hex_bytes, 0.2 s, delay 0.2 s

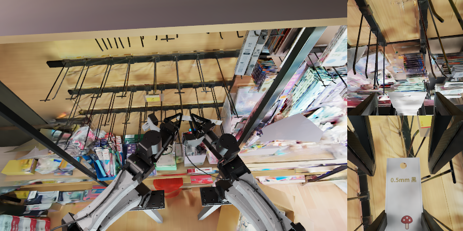R 62 619 404, -58 -8 81, 14 -99 0, 33. L 5 612 397, 52 8 85, 14 -99 1, 53. Camera 1420, -2 83 56, 100 2 0

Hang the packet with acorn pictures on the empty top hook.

7C482E7A17FC805824B607F179870385280A82575D
